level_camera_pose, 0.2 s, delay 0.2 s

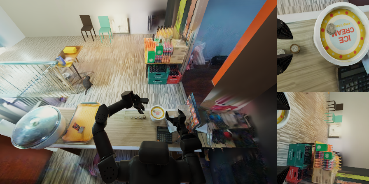R 288 930 517, -13 25 96, 99 -1 14, 105. L 17 1025 561, 37 92 -11, -26 0 -96, 31. Camera 1149, -2 78 62, 100 3 0
R572732379487525596599499514105 L504756390537592489474500404031

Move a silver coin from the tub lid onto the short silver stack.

L527751393533593485458500409032
